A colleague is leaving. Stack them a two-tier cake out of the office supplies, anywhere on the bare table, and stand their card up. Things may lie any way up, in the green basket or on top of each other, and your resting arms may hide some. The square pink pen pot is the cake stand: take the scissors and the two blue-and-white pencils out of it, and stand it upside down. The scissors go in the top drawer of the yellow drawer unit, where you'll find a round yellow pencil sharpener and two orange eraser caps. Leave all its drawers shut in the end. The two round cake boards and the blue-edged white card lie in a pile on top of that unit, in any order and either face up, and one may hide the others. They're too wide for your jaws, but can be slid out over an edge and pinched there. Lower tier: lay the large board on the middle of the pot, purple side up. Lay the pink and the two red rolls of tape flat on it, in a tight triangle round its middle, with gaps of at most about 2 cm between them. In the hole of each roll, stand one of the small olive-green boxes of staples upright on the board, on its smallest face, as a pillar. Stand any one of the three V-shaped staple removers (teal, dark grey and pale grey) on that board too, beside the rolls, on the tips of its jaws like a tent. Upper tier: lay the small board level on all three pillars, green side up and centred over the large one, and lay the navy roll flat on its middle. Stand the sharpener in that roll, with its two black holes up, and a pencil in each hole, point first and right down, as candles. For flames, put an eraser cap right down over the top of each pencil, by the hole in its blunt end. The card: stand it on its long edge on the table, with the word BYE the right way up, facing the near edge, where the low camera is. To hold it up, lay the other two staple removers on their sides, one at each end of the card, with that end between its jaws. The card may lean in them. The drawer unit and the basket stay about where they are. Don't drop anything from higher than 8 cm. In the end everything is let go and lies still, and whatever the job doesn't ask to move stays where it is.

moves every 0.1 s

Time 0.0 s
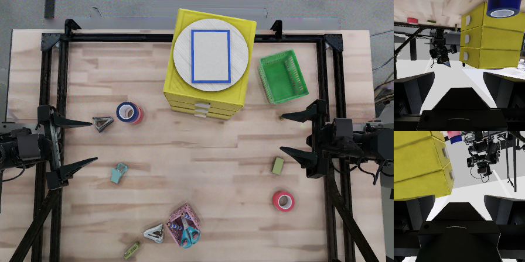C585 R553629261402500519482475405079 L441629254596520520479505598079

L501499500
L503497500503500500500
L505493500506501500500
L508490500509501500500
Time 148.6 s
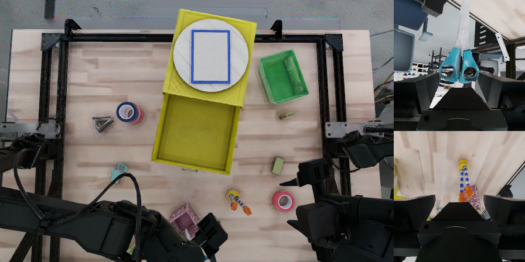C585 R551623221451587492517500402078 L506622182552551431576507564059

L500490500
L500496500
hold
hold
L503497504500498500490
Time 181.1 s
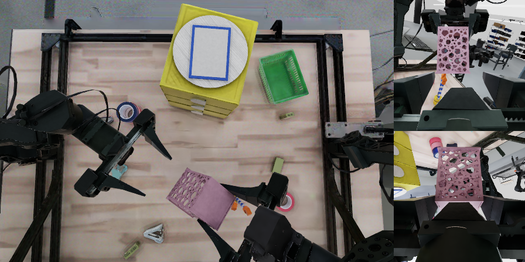C585 R507595228421548539444473421064 L481604237581500442444474421078

L462495504
L474498502
L489499500
L497499500
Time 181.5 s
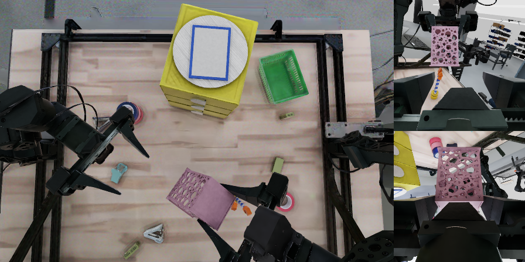C585 R507595228421548539444473421064 L473603238581500442444473422078

hold
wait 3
R489535506501501492490
R475613524500506475490
R480598521500505478490
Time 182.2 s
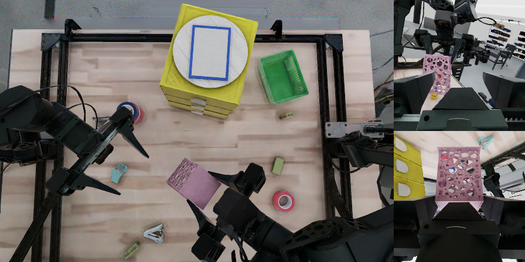C585 R502619233434561543437485424064 L472603238581500442444473422078

R495622532498507472490
R506608533497508476490
R508575526498506483490
R502516504498502497490
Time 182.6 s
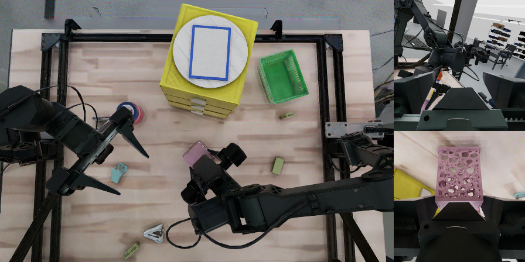C585 R504653244456578546429502430064 L472603238581500442444473422078

R498494499
R499499500
hold
hold
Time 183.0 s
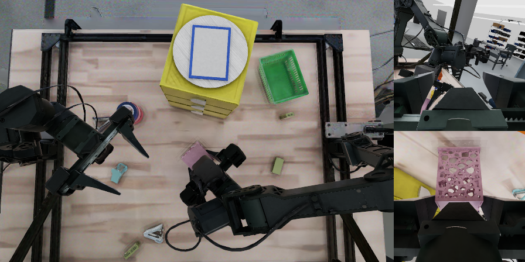C585 R503652243456577546429501430064 L472603238581500442444473422078

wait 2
R500503500500499500490
R499505500499498500490
R499508501
R500510501
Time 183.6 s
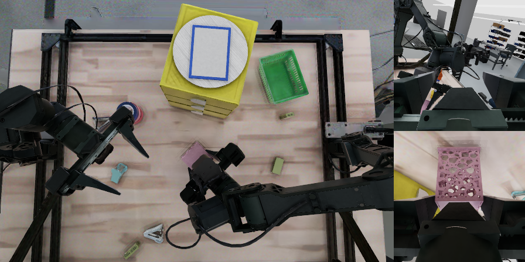C585 R503654243455578544430500429064 L472603238581500442444473422078

R500508500
R500506500
R500503499500500500516
R500501500500500500516
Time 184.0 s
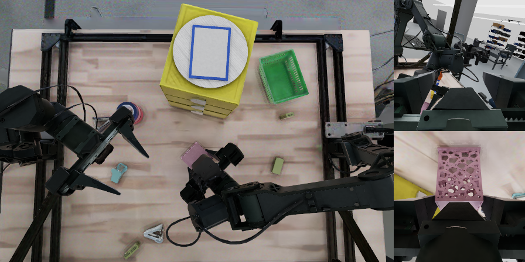C585 R503656243455578544430500429071 L472603238581500442444473422078

R501501500500500500513
hold
hold
hold
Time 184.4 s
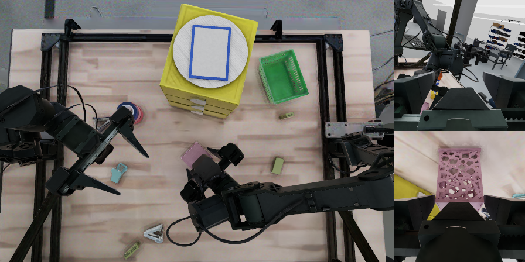C585 R503656243455578544430500429078 L472603238581500442444473422078

hold
R506490494
R512481489
R512470487
R510465490
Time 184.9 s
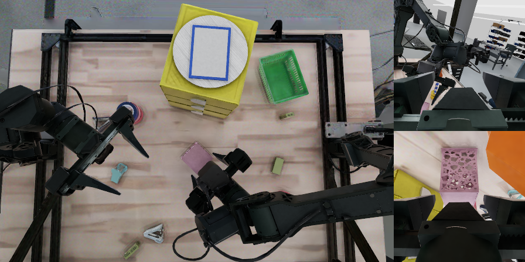C585 R507648239455577544430500429078 L472603238581500442444473422078

R505465495
R502470499
R500483500
R500494500
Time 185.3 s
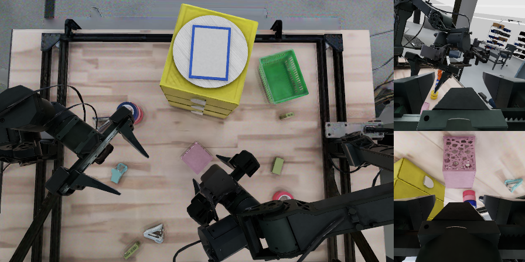C585 R508638239455577544430500429078 L472603238581500442444473422078

hold
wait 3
R501498499499499500500
R507492496497498502500
R514485492495496503500
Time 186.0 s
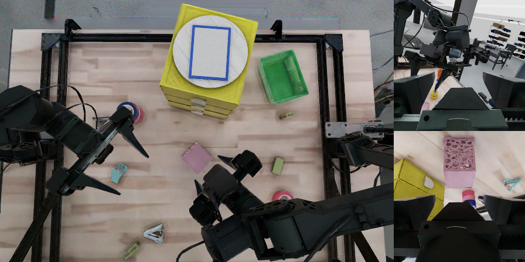C585 R509636238453578542431497428078 L472603238581500442444473422078

R522479490493494505500
R528475487491492506500
R534473486490491507500
R539473486488490508500
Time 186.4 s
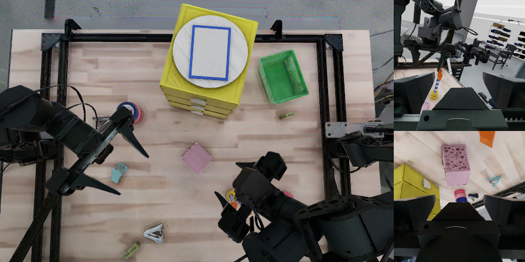C585 R521626233443578526440481423078 L472603238581500442444473422078

R543477486488488508500
R544480487488488508500
R544483488488488508500
R542487490489488508500
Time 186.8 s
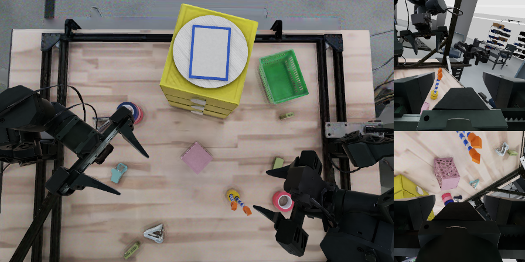C585 R538618228432573503456461419078 L472603238581500442444473422078

R539492491490488508500
R533495492491489507500
R527498494492491506500
R521499495495493505500
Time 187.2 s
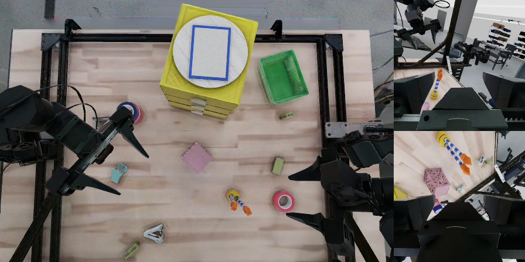C585 R551616226426566484471448420078 L472603238581500442444473422078

R512499498497496503500
R505499499
hold
hold
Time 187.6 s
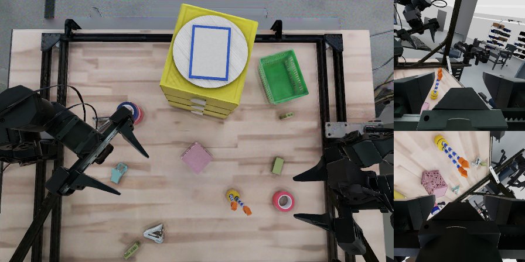C585 R553616225426564481474446420078 L472603238581500442444473422078

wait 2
L502501498500500501500
L508506495498499506500
L516512489496499512500
L523519483494499519500
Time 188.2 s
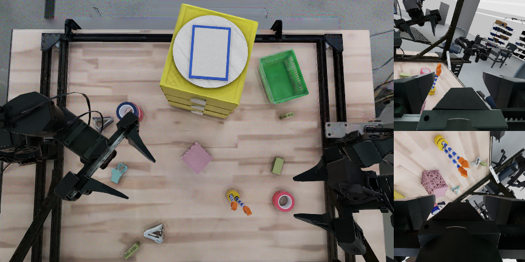C585 R553616225426564481474446420078 L477606234581507442448464422078

L526526475493499524500
L526535467494498528500
L523544460497497531500
L517552454502496533500
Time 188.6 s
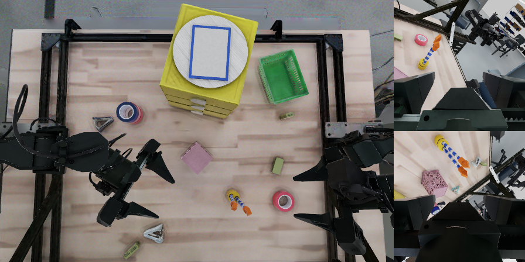C585 R553616225426564481474446420078 L486622220574536444470443424078

L507558449506496534500
L497561449511496533500
L487561450516496531500
L478557454521497527500
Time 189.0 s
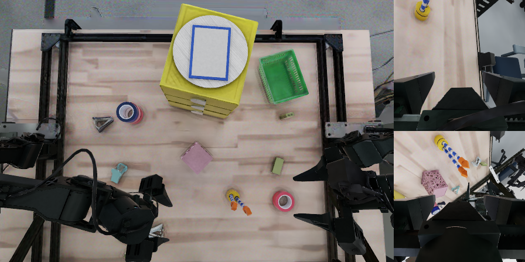C585 R553616225426564481474446420078 L483646200552574457499450413078

L472552461524498522500
L469546468525499517500
L469538475524499512500
L471529481522500507500
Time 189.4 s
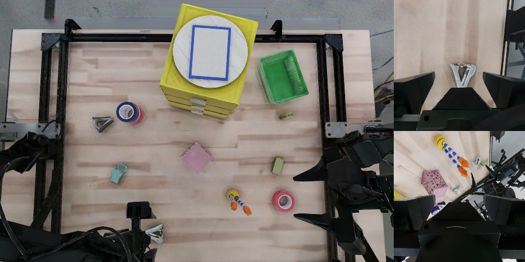C585 R553616225426564481474446420078 L471663188533593486508482402078

L475521486519501504500
L482514490514502503500
L490508495509501501500
L497503498504500500500
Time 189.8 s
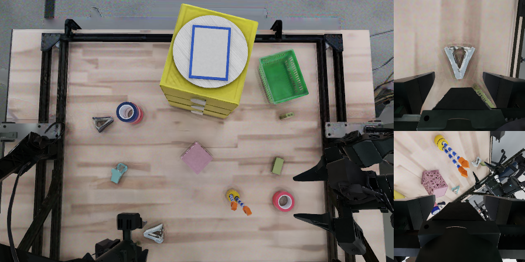C585 R553616225426564481474446420078 L464668185530595502506500400078

L499500500
hold
hold
hold
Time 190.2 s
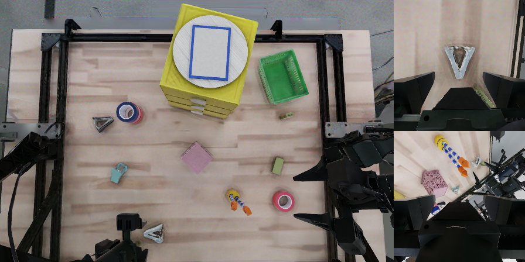C585 R553616225426564481474446420078 L464668185530595503507501400078

L502505500500501500482
L504509500499501500482
L505512500499501500488
L504513500
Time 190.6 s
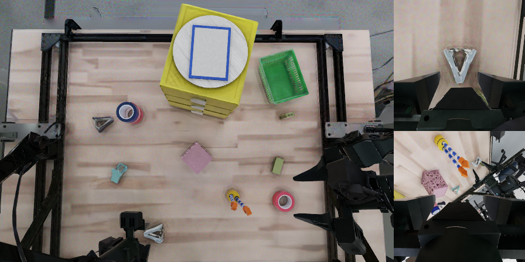C585 R553616225426564481474446420078 L466671185530595501506500400061

L503509500
L502508500
L503508500
L502507500
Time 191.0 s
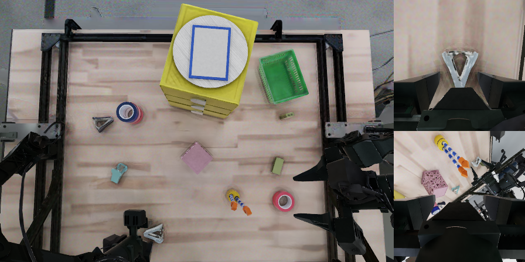C585 R553616225426564481474446420078 L467674185530595502506500400061

L501502499500501500460
L499501500500501500460
L499500500500500500460
L500500500501500500471
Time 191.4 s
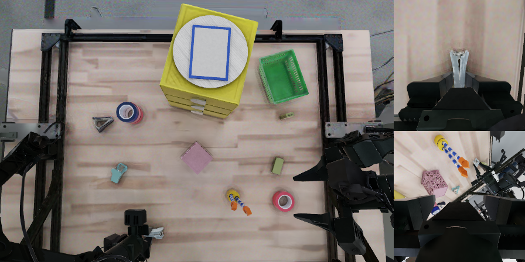C585 R553616225426564481474446420078 L467675185530595501505500400019

L500500500501500500482
L500500499500500500482
L500500499500500500482
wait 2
L499495500
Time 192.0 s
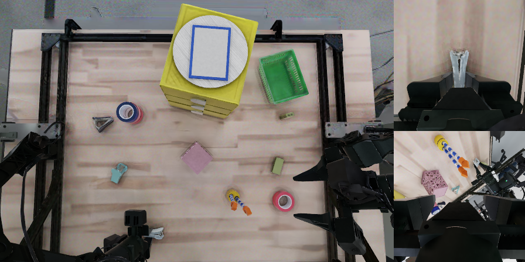C585 R553616225426564481474446420078 L467675185530595502505500400018

L499489500
L500484500
L501489500
L500490500
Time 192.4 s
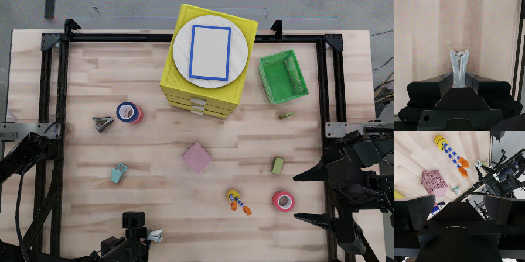C585 R553616225426564481474446420078 L467670185530595502505500400018

L500487500
L499486500
L500492500
L500497500
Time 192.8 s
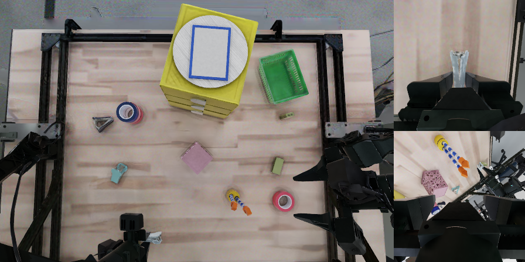C585 R553616225426564481474446420078 L467666185530595502505500400018

hold
hold
L503504510500502500490
L507513530500505500490
L506516537500506500490
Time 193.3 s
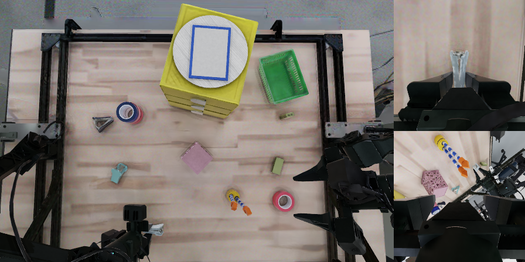C585 R553616225426564481474446420078 L468669192530595501502501400018

L503510522500503500490
L500501503
L500499498
hold
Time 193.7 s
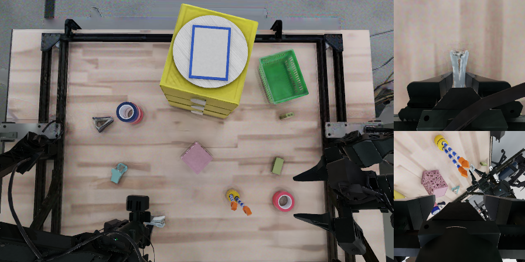C585 R553616225426564481474446420078 L469670195530595500500500400018

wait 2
L500504500
L500510500
L500510500
L500508501
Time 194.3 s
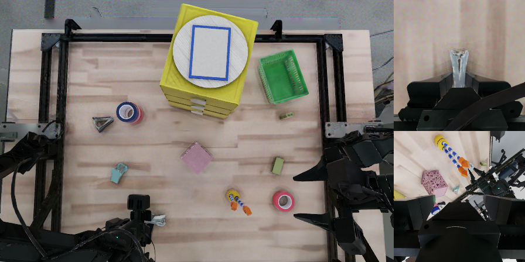C585 R553616225426564481474446420078 L469673195530595500500500400018

L500505500
L500505500
L500503500501501500539
L500501500501501500539
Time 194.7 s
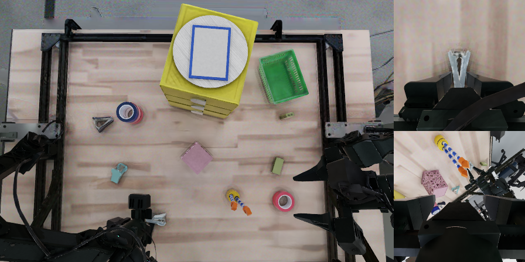C585 R553616225426564481474446420078 L469675195530595500500500400033

L500500500500500500533
L500500500500500500513
hold
hold
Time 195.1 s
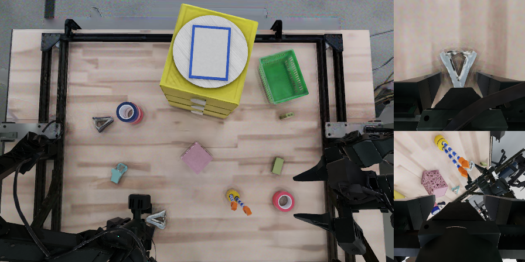C585 R553616225426564481474446420078 L469675195530595500500500400056

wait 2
L498494500
L496488500
L496488500
L497488500
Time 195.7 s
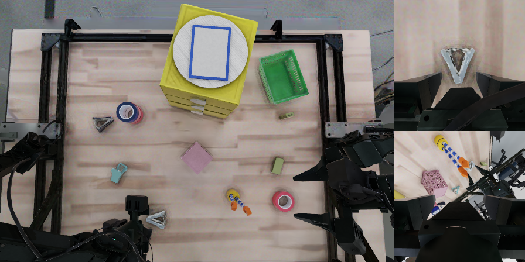C585 R553616225426564481474446420078 L467671195530595500499500400056

L497487500
L497485500
L498486501
L499486501500500500523
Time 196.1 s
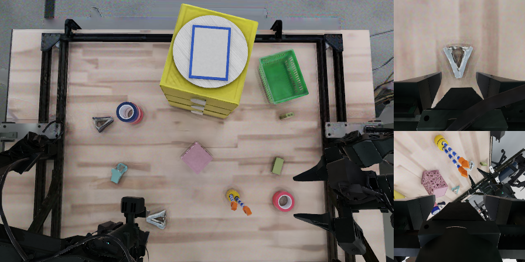C585 R553616225426564481474446420078 L466666195530595500499500400060

L500485500500500500523
L501490499500500500515
L500497500
hold
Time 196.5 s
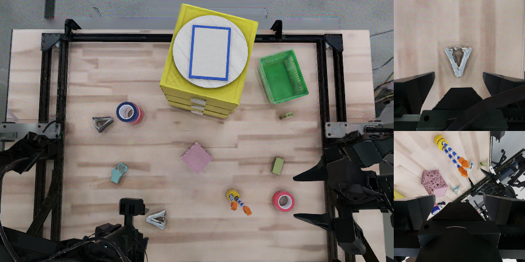C585 R553616225426564481474446420078 L466663195530596500499500400078

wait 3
L501500500496490500500
L500500500493481500500
L500500501489467501500
L500499500485458501500
